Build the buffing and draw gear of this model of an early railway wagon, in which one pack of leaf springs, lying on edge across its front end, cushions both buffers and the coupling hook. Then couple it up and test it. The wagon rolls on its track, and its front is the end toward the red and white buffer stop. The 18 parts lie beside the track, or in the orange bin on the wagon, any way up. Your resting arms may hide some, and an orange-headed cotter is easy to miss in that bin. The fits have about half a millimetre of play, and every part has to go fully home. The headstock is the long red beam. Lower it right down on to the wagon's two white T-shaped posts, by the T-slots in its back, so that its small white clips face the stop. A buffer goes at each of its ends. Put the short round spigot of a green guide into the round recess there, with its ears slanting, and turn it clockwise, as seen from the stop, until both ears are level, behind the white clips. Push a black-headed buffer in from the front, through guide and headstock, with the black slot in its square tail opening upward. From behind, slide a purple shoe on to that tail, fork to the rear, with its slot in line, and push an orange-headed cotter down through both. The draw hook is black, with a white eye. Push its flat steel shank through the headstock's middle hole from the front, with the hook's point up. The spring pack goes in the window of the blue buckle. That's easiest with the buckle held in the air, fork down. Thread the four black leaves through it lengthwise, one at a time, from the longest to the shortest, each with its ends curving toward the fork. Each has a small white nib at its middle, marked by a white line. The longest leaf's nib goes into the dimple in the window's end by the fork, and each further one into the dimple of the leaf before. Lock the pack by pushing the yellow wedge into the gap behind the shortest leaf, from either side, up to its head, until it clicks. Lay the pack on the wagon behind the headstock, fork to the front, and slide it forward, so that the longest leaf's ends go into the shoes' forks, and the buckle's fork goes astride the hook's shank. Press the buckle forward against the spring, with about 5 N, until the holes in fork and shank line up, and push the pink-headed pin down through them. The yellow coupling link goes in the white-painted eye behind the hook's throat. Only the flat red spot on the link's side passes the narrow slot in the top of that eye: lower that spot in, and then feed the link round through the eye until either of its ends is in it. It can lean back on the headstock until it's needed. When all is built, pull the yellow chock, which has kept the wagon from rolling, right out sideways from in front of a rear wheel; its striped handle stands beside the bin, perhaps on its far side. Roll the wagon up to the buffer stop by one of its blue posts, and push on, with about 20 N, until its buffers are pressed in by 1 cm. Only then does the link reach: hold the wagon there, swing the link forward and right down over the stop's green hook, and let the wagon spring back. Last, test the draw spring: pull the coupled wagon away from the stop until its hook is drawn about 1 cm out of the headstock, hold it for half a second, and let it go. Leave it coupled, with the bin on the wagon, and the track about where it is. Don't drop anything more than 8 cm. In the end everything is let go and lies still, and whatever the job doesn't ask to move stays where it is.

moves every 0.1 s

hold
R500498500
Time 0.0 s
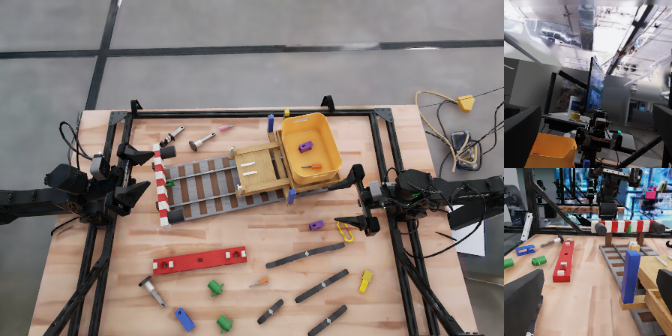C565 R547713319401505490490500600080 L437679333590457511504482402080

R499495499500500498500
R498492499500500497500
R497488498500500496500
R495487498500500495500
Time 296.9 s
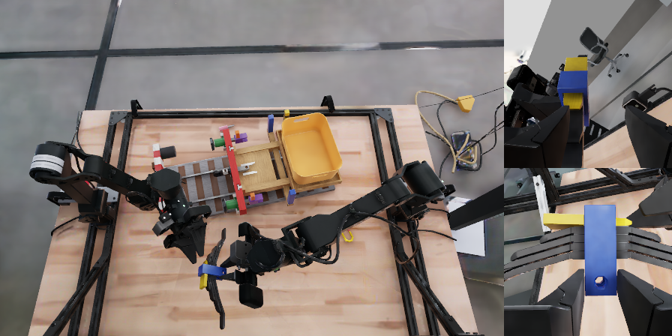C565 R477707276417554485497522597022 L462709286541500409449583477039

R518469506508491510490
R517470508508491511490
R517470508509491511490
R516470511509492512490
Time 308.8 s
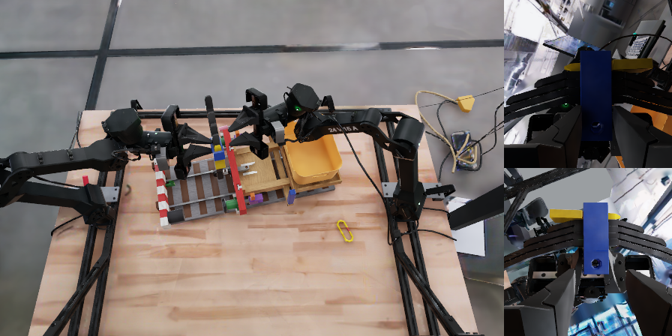C565 R482678350419478446496409542035 L473675344599491488504591460022

R504501503
R505502503
R505502502
R503501501
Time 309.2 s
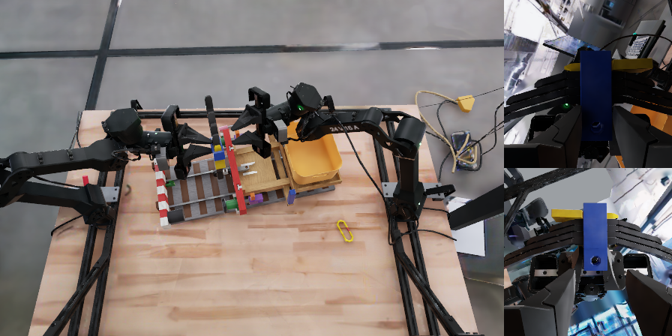C565 R484679351419478446496409542035 L473675344599491488504591460022

hold
hold
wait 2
R501499500499501499500
R502493501497502498500
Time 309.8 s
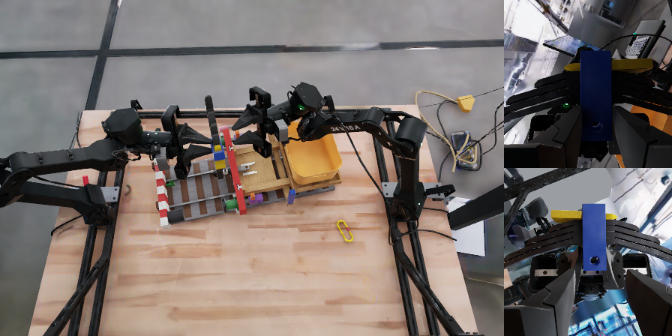C565 R484678351418478446496410543035 L473675344599491488504591460022

R505487502495504497500
R509482503492507495500
R513480504489509494500
R516480504487510492500
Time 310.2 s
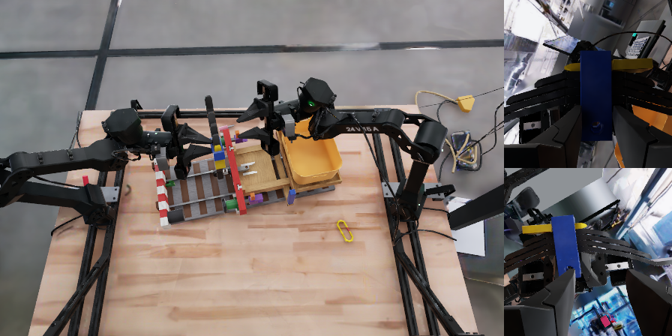C565 R488671352412479457495416553035 L473675344599491488504591460022

R521480503486511491500
R526483503485513490500
R530489503484514490500
R534495504484516490500
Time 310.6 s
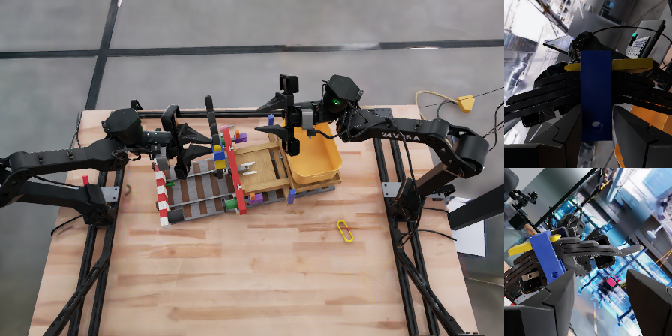C565 R499664353404484478496429570035 L473675344599491488504591460022

R538502503484516489500
R541509503485516489500
R543515503486516489500
R543520503487517490500
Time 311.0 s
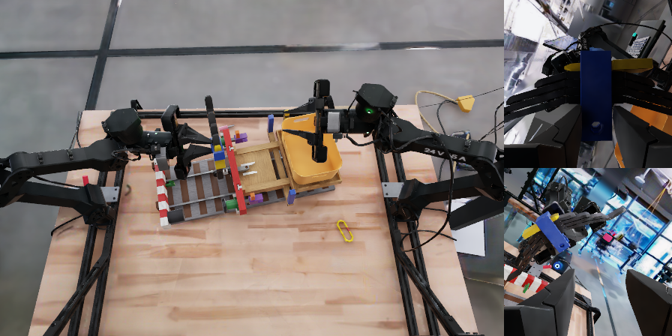C565 R516668353400497503504445583035 L473675344599491488504591460022

R542524503488516490500
R540528503489515491500
R537528502491513492500
R532526501492512493500
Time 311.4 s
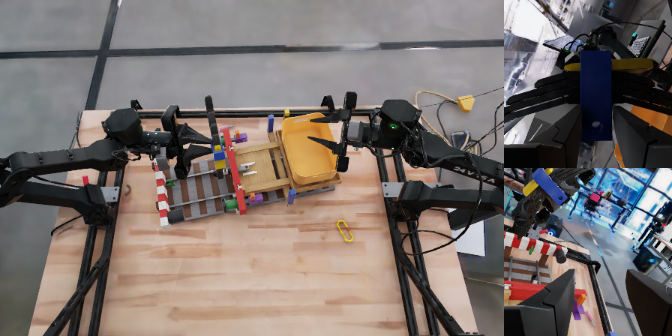C565 R532678354403511522515456588035 L473675344599491488504591460022

R526522502494510494500
R520517501496507496500
R512510501498504497500
R505504501
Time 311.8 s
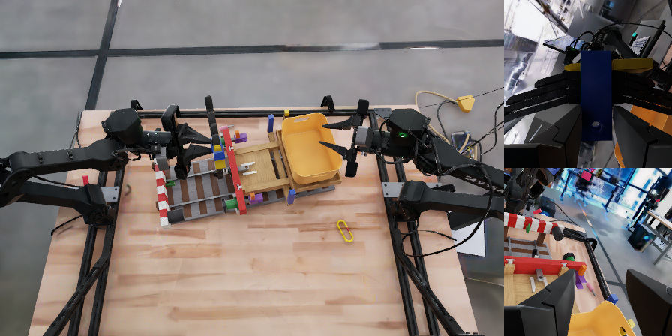C565 R539684354406517530521459589035 L473675344599491488504591460022

R501501501
hold
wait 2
L501500501
L505501503497499502490
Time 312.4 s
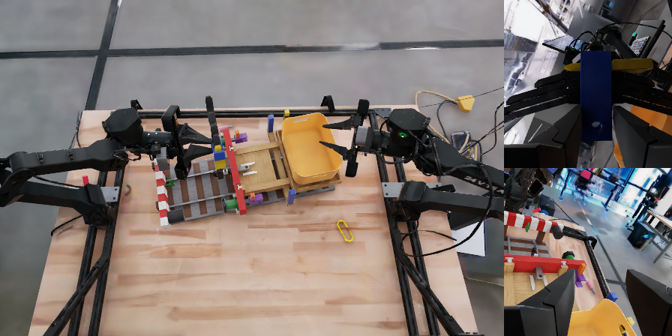C565 R539684354406518530521459589035 L473675344599491488503591459022

L511503505493499505490
L517503509489498508490
L521506511485498511490
L524509513483496513490
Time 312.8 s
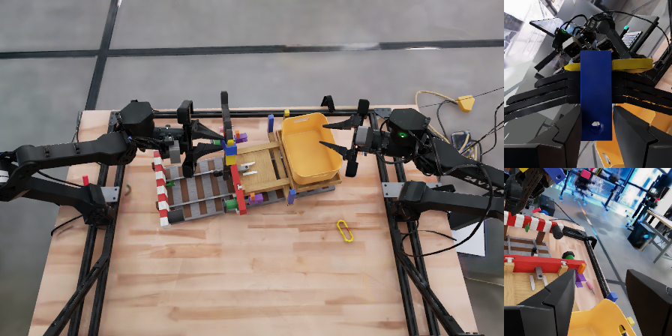C565 R539684354406518530521459589035 L480677348600502491494583445022

L527513514481495515490
L529515515480494517490
L530518515479493518490
L529522513478491519490
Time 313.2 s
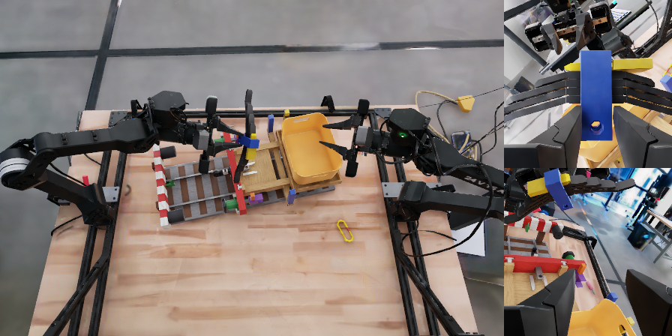C565 R539684354406518530521459589035 L492684353597525497482562423022

L527525513478490520490
L524527512479488521490
L522530510480488522490
L519531508481487522490
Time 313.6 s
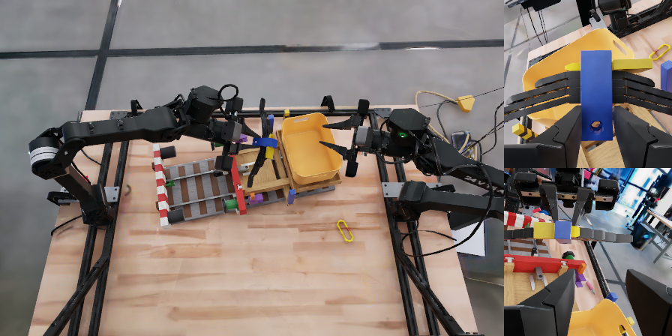C565 R539684354406518530521459589035 L501696358585553501482532407022

L514532506483486522490
L510530504485485521490
L507530503487485520490
L504529502489485519490
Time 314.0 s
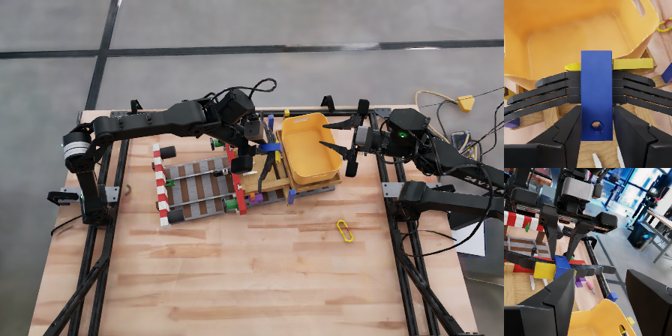C565 R539684354406518530521459589035 L505708359565576505496509400022

L501526501490486518490
L499523500492488517490
L498520500494489515490
L497516500496490512490
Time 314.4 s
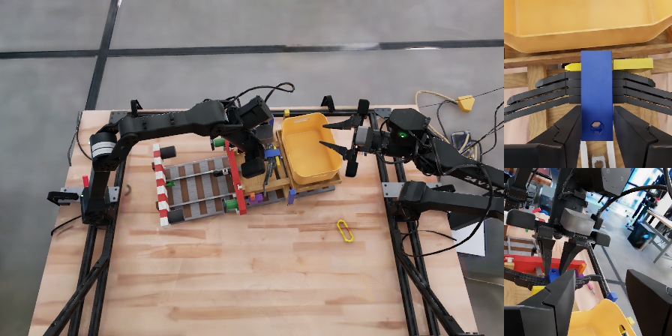C565 R539684354406518530521459589035 L505717359545589506512500401022

L496512499497492509490
L497509500498494507490
L498506500499497504490
L499502500
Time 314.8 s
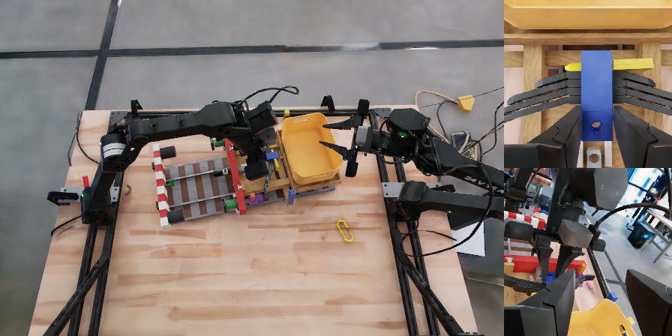C565 R539684354406518530521459589035 L503721359537593507519500402022

hold
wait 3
L500503500
L500507500
L500507499
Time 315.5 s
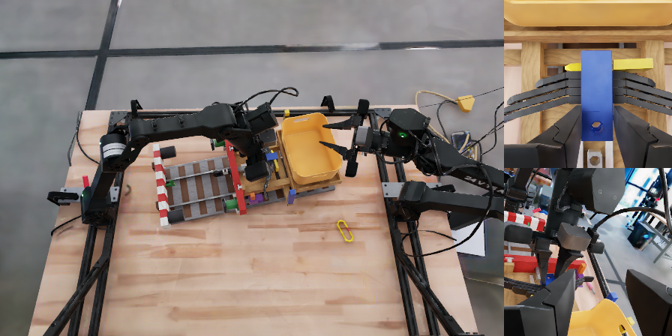C565 R539684354406518530521459589035 L503723359537593507519500402022

L500506499
L499505500
L499506500
L499506500
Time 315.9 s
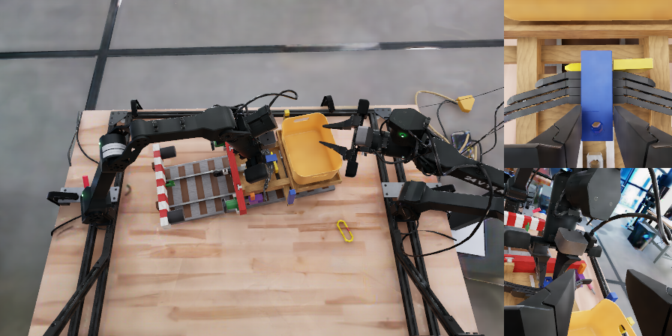C565 R539684354406518530521459589035 L503725359537593507519500402022

L500505500
L500505500
L500504500
L500504500
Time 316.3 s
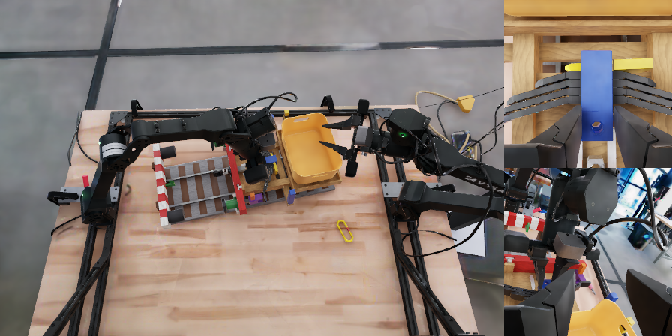C565 R539684354406518530521459589035 L503727359537593507519500402022

L500504500
L500504500
L500505500
L500504500
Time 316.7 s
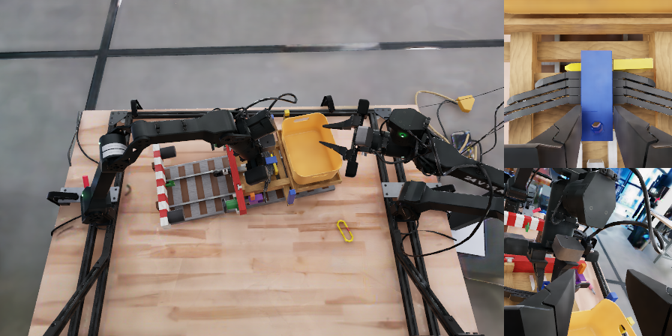C565 R539684354406518530521459589035 L503728359537592507519500402022

L499505500
L500504500
L500504500
L500503500
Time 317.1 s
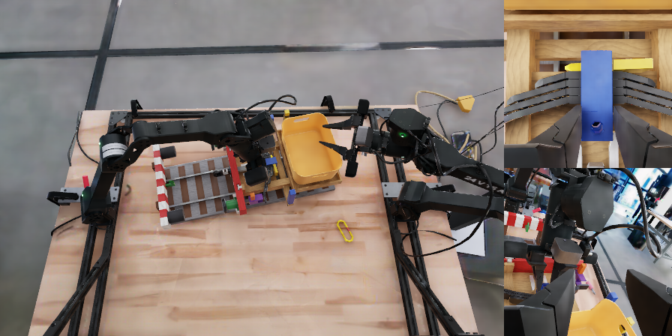C565 R539684354406518530521459589035 L503730359537592507519500402022

hold
hold
hold
L496501500
L494500499
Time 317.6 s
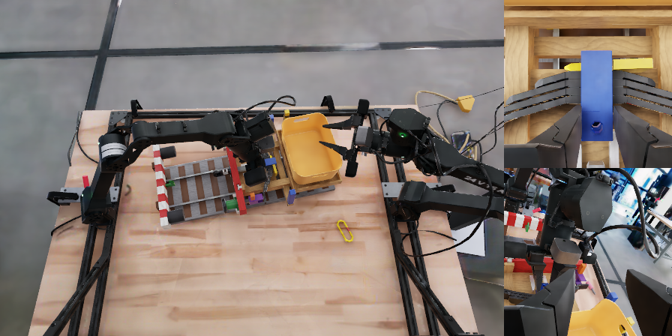C565 R539684354406518530521459589035 L502730359537592507519500402022

L495500499
L495501499
L494501499
L494501499
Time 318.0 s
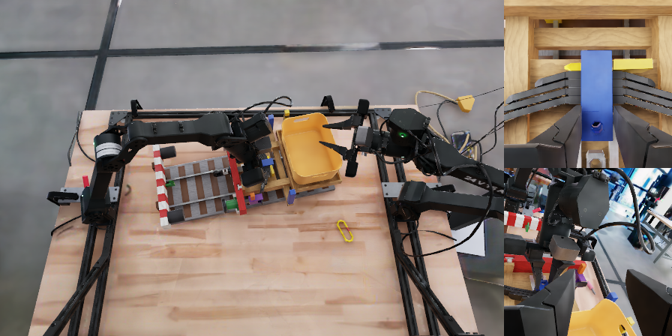C565 R539684354406518530521459589035 L500730358538592507519500402022

L495500499
L495500499
L495501499
L496501499
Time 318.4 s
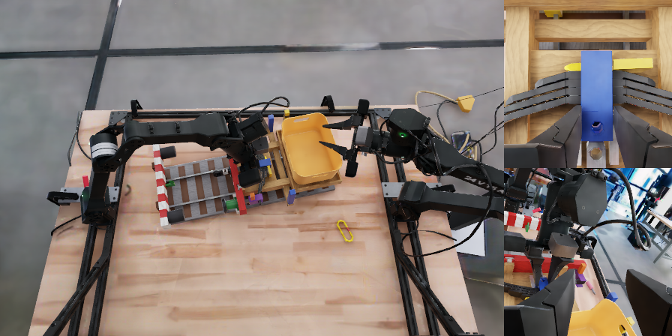C565 R539684354406518530521459589035 L499730358537592507519500402022

L496500499
L496500499
L496501498
L496501499
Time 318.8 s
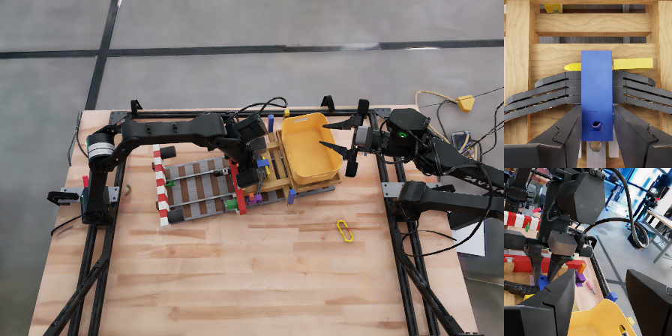C565 R539684354406518530521459589035 L497730358538592507519500402022

L496500499
L495501499
L495501499
L496500499
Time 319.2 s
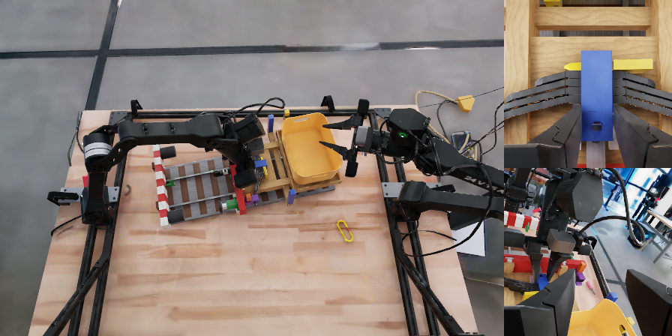C565 R539684354406518530521459589035 L496730357538592507519500402022

L497500500
hold
hold
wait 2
L500500500500500500514
